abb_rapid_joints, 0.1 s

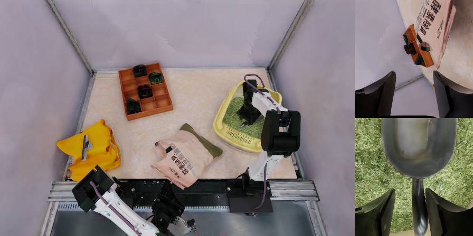R joints -3 102 68 -45 19 44, 338 -350 62, 17 -31 -93, -76 -65 8, 44. L joints -129 103 74 -90 -62 -24, -26 47 196, 82 -39 -43, -33 30 -90, 53. Camera -166 -16 970, 50 3 -87, 0 -100 -3
T_ROB_R: MoveAbsJ [-2.7,101.5,68.4,-45.0,19.0,44.1], vmax, fine, tool0;
T_ROB_R: g_MoveTo 44.0;
T_ROB_L: MoveAbsJ [-129.3,102.9,74.1,-89.5,-61.5,-23.9], vmax, fine, tool0;
T_ROB_L: g_MoveTo 52.7;

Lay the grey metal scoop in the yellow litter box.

T_ROB_R: MoveAbsJ [-2.8,100.8,69.7,-53.6,20.9,44.1], vmax, fine, tool0;
T_ROB_R: g_MoveTo 44.3;
T_ROB_L: g_MoveTo 53.6;
